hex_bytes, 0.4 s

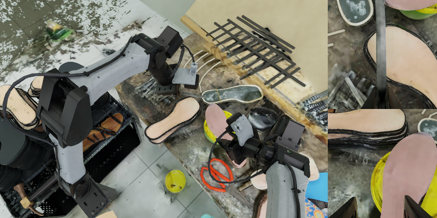R 190 645 204, -49 68 55, 76 3 65, 46. L 43 633 363, 43 90 -4, -14 2 -99, 9. Camera 766, -1 91 42, 100 1 0

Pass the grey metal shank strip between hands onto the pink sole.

8008027FE80A80380889BA5183A96956A80AD3FFFF
